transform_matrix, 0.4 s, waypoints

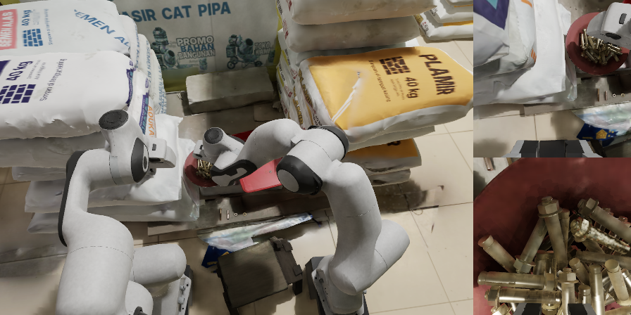R 480 122 164, 14 4 -99, 32 94 9, 17. L 302 322 473, 5 0 -100, -3 -100 0, 17. Camera -152 43 1302, 50 -1 -87, -5 -100 -2
right matrix: -0.935 0.322 0.145 0.480 0.331 0.943 0.040 0.122 -0.124 0.085 -0.989 0.164; gripper: 0.017
left matrix: 0.998 -0.033 0.054 0.302 -0.033 -0.999 -0.002 0.322 0.054 0.000 -0.999 0.473; gripper: 0.017

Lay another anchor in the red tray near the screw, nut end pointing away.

right matrix: -0.935 0.316 0.160 0.487 0.326 0.944 0.043 0.130 -0.137 0.093 -0.986 0.154; gripper: 0.013
left matrix: 0.998 -0.037 0.055 0.302 -0.037 -0.999 -0.009 0.322 0.055 0.007 -0.998 0.473; gripper: 0.018
